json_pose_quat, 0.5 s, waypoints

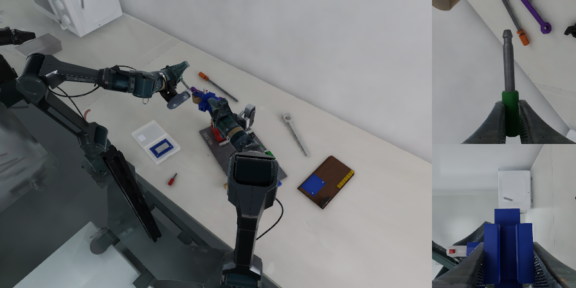R 321 82 223, 31 95 -1, 0 -1 -100, 34. L 321 243 254, 78 29 -55, -61 50 -61, 12. Camera -153 -356 907, 44 39 -81, 67 -75 0
{"right": {"position": [0.321, 0.082, 0.223], "rotation": [0.694, -0.703, 0.109, -0.110], "gripper": 0.034}, "left": {"position": [0.321, 0.243, 0.254], "rotation": [0.462, -0.486, 0.734, -0.107], "gripper": 0.012}}

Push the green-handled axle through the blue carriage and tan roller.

{"right": {"gripper": 0.000}, "left": {"position": [0.313, 0.186, 0.319], "rotation": [0.561, -0.187, 0.804, -0.063], "gripper": 0.000}}
